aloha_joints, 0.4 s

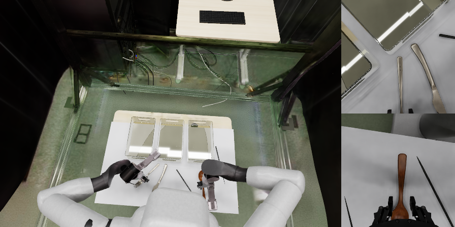R joints 73 42 -119 -107 -33 -23 57, 239 -165 56, -14 -3 -99, -15 99 -1, 32. L joints -30 59 73 -116 -82 54 34, 273 181 56, 16 -13 -98, -64 -77 0, 32. Camera 46 20 1292, 46 3 -89, 9 -100 1
[-0.518, 1.029, 1.281, -2.025, -1.427, 0.937, 0.601, 0.46, 1.276, 0.731, -2.079, -1.871, -0.573, -0.395, 1.001, 0.45]

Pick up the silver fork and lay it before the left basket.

[-0.511, 0.971, 1.326, -1.937, -1.344, 0.897, 0.547, 0.45, 1.268, 0.635, -2.020, -1.759, -0.372, -0.383, 1.053, 0.46]
